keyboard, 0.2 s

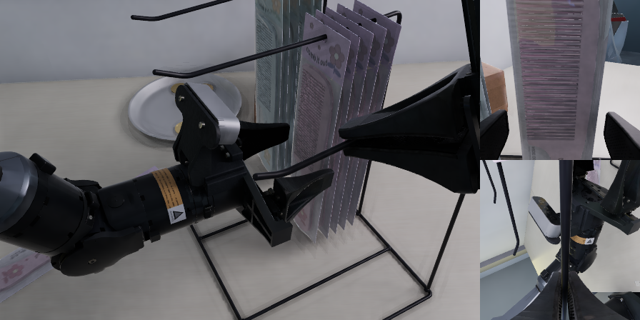R 72 167 191, -77 46 44, 27 86 -43, 4. L 50 298 313, 89 8 46, 46 0 -89, 73. Camera 450, -3 69 72, 100 4 0

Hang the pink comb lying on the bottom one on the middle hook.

R> d1 z33 L> a22 f1 s13 k1 j1
